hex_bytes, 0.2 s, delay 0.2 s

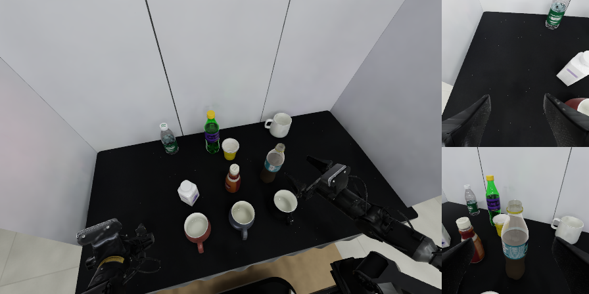R 248 532 284, -58 22 79, 81 0 59, 99. L -247 551 96, -25 74 62, 93 1 38, 67. Camera 758, 0 82 57, 100 0 0

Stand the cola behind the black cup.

80B8017F37FF80D7FE00280080080080080080052A
